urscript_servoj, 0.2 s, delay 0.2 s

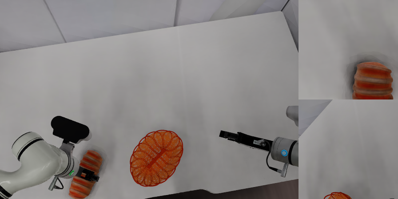R joints 15 53 -159 -100 24 -14 105, 292 -220 123, 46 57 -68, -18 -69 -70, 35. L joints -34 -89 130 92 122 80 -201, 263 201 47, -4 -6 -100, -48 -87 7, 60. Camera 156 24 916, 33 -5 -94, -15 -99 0
servoj([0.2602, 0.9184, -2.7822, -1.7436, 0.4131, -0.2476, 1.8330]) # right
rq_move(110) # right
servoj([-0.5881, -1.5546, 2.2716, 1.6050, 2.1317, 1.3915, -3.5121]) # left
rq_move(4) # left

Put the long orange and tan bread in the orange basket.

rq_move(105) # right
servoj([-0.5782, -1.5742, 2.2865, 1.5734, 2.1491, 1.3648, -3.4967]) # left
rq_move(0) # left
